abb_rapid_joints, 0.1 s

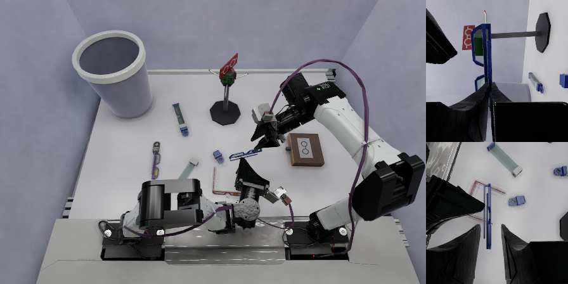R joints 19 88 83 -75 -58 -84, 231 -90 229, -21 81 -54, 96 28 5, 26. L joints -86 119 49 72 -72 97, 198 -63 166, 97 -25 2, 4 6 -100, 3. Camera -112 42 851, 49 0 -87, -1 -100 0
T_ROB_R: MoveAbsJ [19.5,88.3,82.6,-75.2,-57.6,-83.5], vmax, fine, tool0;
T_ROB_R: g_MoveTo 26.4;
T_ROB_L: MoveAbsJ [-86.4,118.6,49.3,72.1,-71.7,96.5], vmax, fine, tool0;
T_ROB_L: g_MoveTo 3.5;

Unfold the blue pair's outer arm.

T_ROB_R: MoveAbsJ [18.7,89.5,78.7,-73.3,-57.8,-84.1], vmax, fine, tool0;
T_ROB_R: g_MoveTo 26.7;
T_ROB_L: MoveAbsJ [-86.2,118.3,49.4,71.6,-71.6,96.3], vmax, fine, tool0;
T_ROB_L: g_MoveTo 0.0;
